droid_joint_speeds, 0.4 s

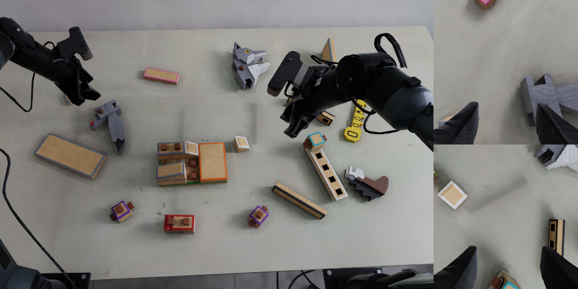R joints 16 94 -66 8 46 -48, 360 -180 166, 34 20 -92, 82 -54 19, 51. L joints 9 127 -96 -27 60 84, 468 283 88, 19 -38 -91, -89 -45 0, 50. Camera 4 0 717, 44 -3 -90, -2 -100 2

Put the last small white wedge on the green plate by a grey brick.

[0.05, 0.22, -0.16, 0.08, 0.14, -0.40, 0.46, 0.33, 0.13, -0.12, -0.12, 0.03, 0.19, 0.48]
